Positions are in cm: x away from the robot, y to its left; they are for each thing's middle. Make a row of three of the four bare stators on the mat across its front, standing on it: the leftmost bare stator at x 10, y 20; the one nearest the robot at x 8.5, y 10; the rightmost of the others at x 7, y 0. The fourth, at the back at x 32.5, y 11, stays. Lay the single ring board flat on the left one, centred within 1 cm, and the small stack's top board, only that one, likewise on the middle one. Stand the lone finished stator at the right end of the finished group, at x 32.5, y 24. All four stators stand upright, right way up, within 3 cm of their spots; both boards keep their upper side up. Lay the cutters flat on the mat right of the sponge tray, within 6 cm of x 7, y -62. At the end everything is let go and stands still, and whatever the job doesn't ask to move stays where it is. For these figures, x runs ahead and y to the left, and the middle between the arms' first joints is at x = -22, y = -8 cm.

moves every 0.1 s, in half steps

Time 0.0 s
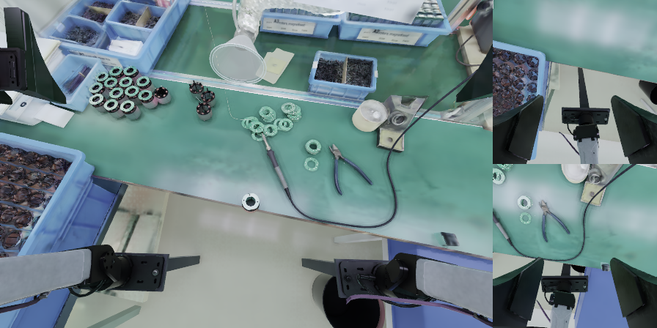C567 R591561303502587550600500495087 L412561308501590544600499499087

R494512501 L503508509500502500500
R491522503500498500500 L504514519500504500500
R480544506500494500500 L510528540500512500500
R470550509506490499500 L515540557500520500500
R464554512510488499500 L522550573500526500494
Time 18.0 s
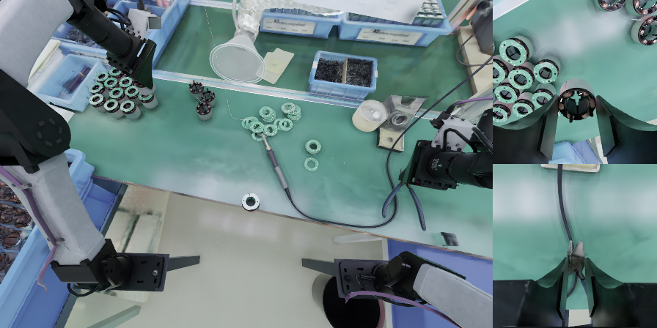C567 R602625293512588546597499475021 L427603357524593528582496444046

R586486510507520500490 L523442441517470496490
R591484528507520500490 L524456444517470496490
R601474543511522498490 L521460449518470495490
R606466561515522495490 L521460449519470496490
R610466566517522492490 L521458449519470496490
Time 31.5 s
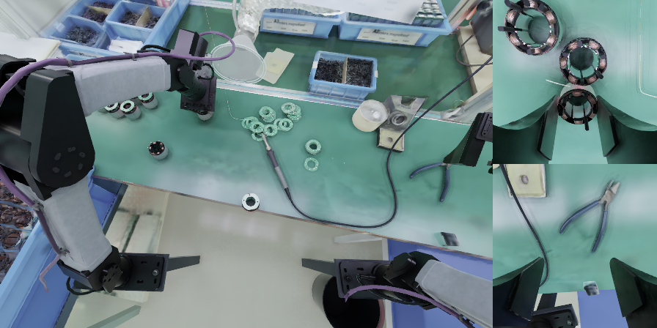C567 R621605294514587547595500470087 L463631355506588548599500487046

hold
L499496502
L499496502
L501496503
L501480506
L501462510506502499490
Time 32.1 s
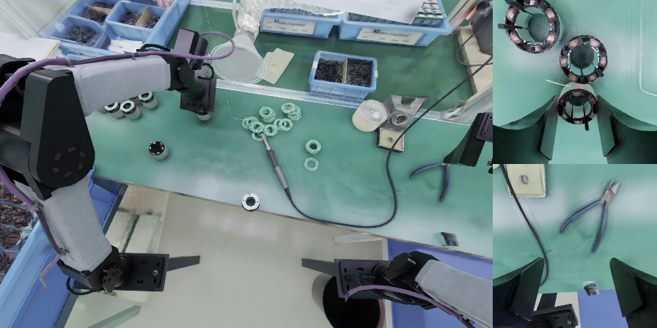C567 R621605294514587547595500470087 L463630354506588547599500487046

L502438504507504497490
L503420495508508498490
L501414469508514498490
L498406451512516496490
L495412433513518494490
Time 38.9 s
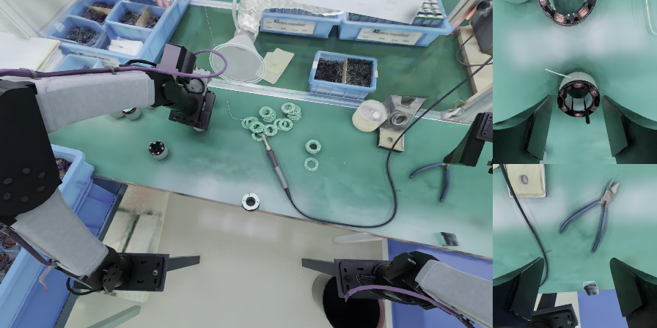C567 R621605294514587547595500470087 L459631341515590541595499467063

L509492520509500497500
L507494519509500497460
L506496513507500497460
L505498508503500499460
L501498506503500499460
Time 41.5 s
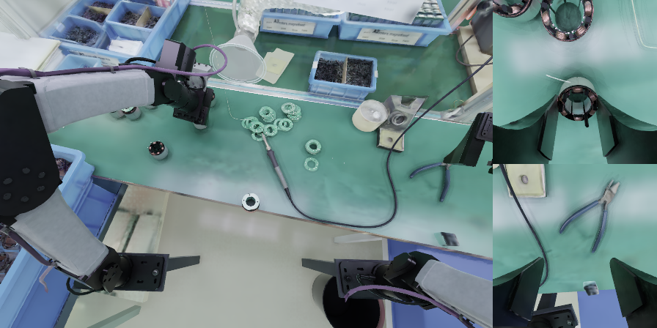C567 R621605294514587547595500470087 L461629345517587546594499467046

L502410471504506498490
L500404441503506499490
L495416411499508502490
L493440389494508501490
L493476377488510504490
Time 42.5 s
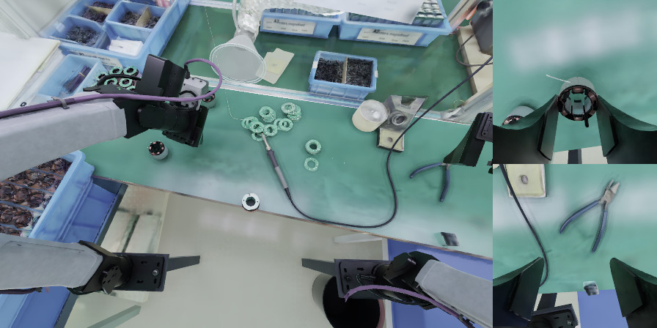C567 R621605294514587547595500470087 L460622323521587545592499460046

L501506458
L503504469
L505502474504504498490
L504502479
L503504481
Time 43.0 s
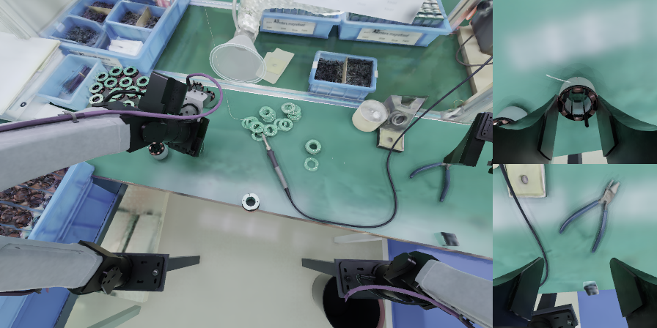C567 R621605294514587547595500470087 L459628320521587545591499459046

L504504483
L504506483
L504510483
L503508481
L497508475493502503490
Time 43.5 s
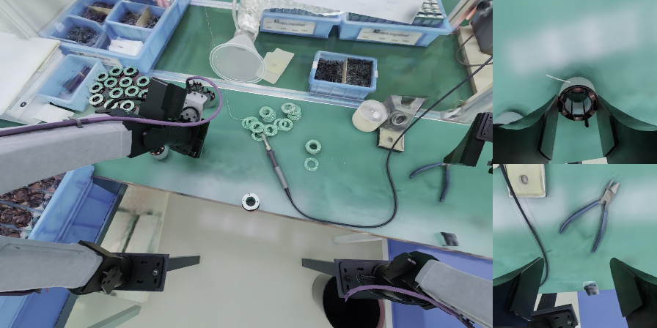C567 R621605294514587547595500470087 L460629321523585548591499459046

L493510470491502503490
L491512466490502505490
L489512462488502504490
L486512463488502504490
L486510463490502505490
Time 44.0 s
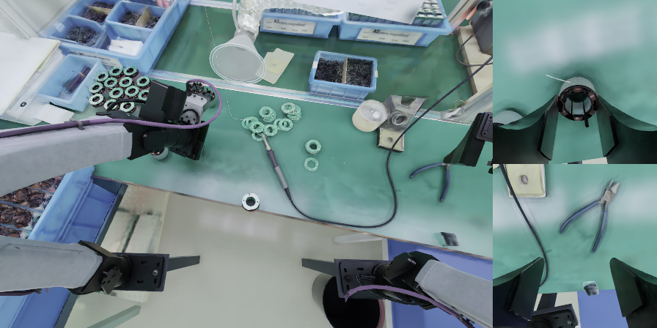C567 R621605294514587547595500470087 L459630320522585547591499459046

L488506466490502505490
L488506466490502505490
L487508465490502505490
L488506466490502505490
L488506466490502505521
L486506467490502505521
L487506468490502505519
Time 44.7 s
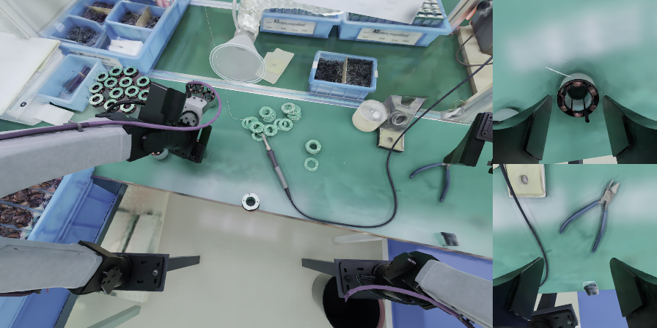C567 R621605294514587547595500470087 L458631318522586546591499458065

L490504475491500503500
L495502482493500503500
L498502489
L500502493
hold
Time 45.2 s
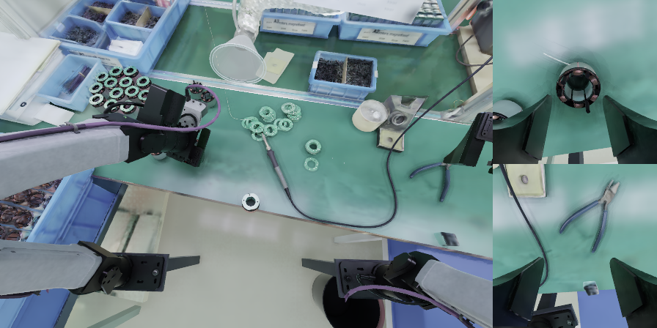C567 R621605294514587547595500470087 L457631316520588543591500458066

hold
hold
L503498502
L502498504
L502498504
L501498503
L501498503
L501498503
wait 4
L506496513
L509496520
L511494524
L512496526
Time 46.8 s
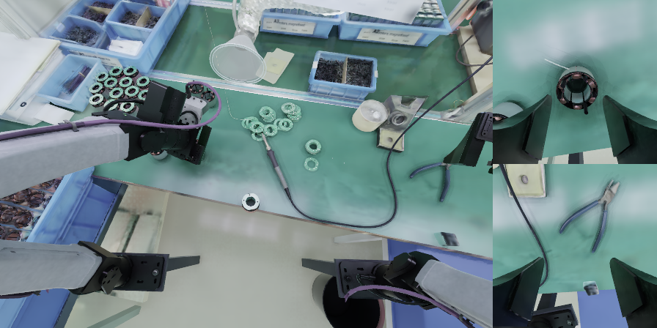C567 R621605294514587547595500470087 L458629318521587545591500458066

L509504523
L507512519
L506514516493500503500
L504516512493500503500
L503516507493500503500
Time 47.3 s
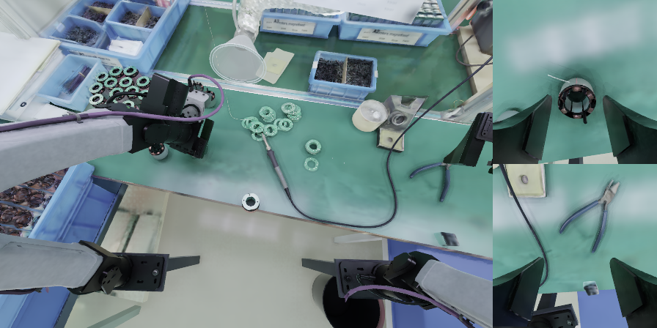C567 R621605294514587547595500470087 L460628321522586546591500458066

L501516503493500503500
L499516502493500503500
L499516502493500503500
L499516502493500503500
L500512500
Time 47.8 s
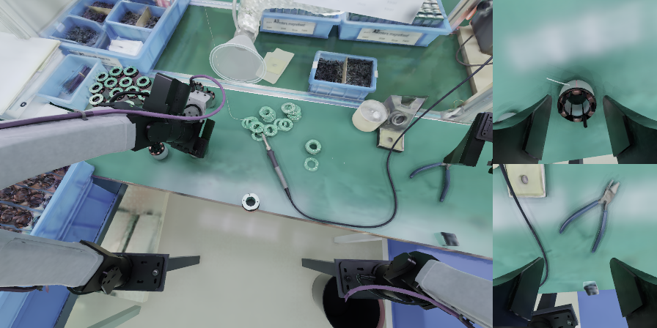C567 R622605294514587547595500470087 L460630321521587544591500458066

L498508499497500501460
L500502500500500500460
L499500502500500500460
L500500500498500499460
L500500500500500500460
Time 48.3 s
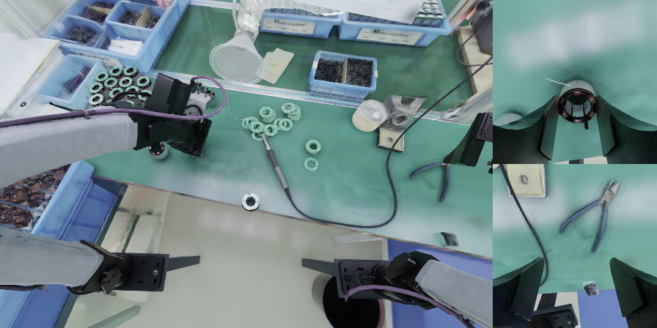C567 R622605294514587547595500470087 L460630321520588543591500458046

L500500500500500500460
hold
L500498500
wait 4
L503482507504500498490
L506466513505500496490
L505456510505500496490
L505450508508500495490
L501452498508500495490
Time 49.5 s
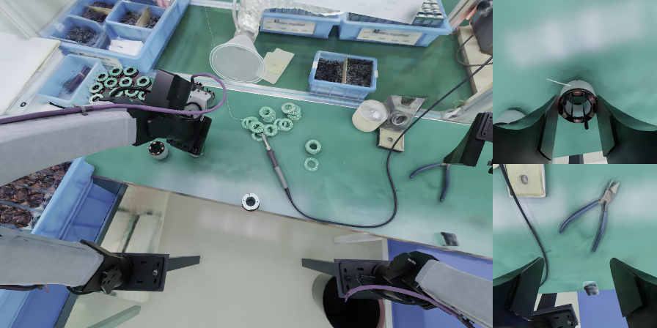C567 R622605294515587547595500470087 L460629321520589541591500457046

L498454489510500495490
L497456486512500493490
L495466482512500493490
L491486480508500495490
L493498481
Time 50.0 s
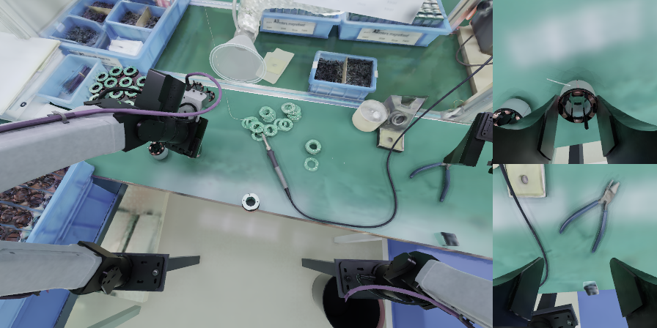C567 R622605294515587547595500470087 L458626318520588542590500457046

L498500492507500497490
L502498501509500497490
L505496508510500495490
L505500510513500494490
L509500513513500494490
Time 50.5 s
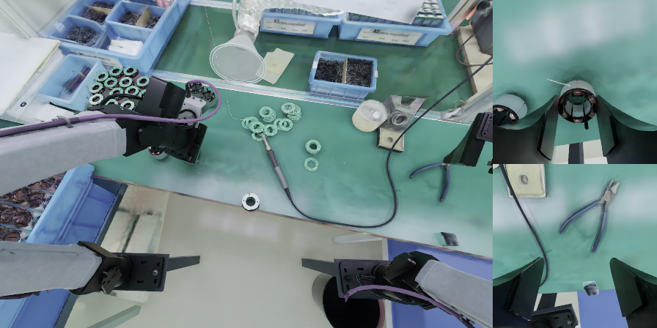C567 R622605294515587547595500470087 L457628315519590540590500457046

L507502514513500494490
L507502514512500493490
L507504512510500495490
L504508505508500495490
L502510504507500497490
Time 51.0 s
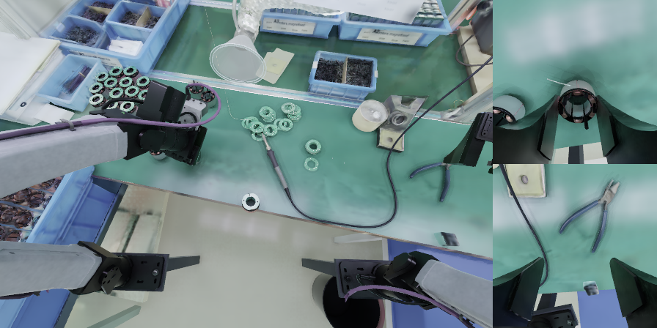C567 R622605294515587547595500470087 L457630315520589541590499457046

L504506505507500497490
L505504508507500497490
L505504508507500497490
L505504508507500497490
L505504508507500497521
L505504508507500497521
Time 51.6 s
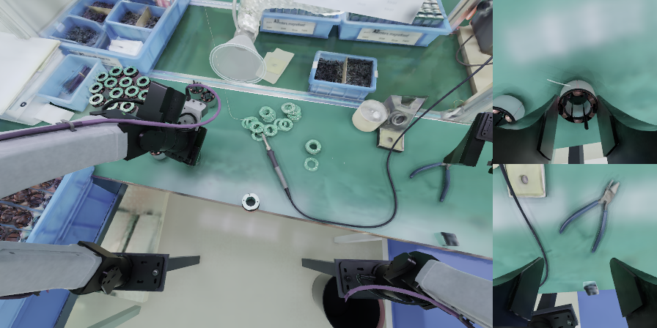C567 R622605294515587547595500470087 L457630315520589541590499457055

L505504508507500497519
L502504504
hold
hold
L498502496
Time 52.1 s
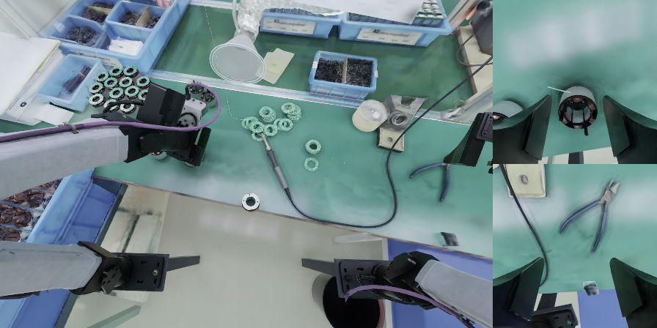C567 R622605294515587547595500470087 L458630316521587544590499457066

L499502494
L499502494
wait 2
L499486497
L499474497
L499448497
L500420500
L505392503503504499500
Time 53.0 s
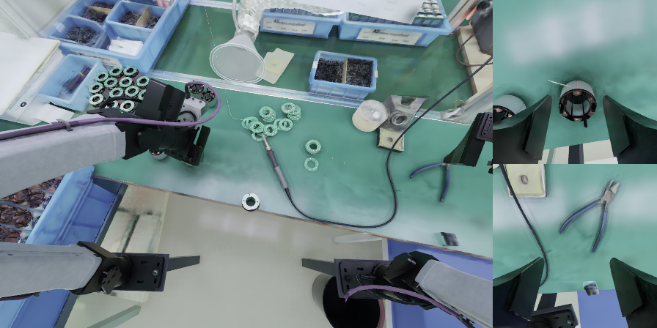C567 R622605294515587547595500470087 L458626316520588542590499457066

L506382499504506498500
L518400476500514500500
L530420453496520502500
L548444436493528503500
L554456430496528502500
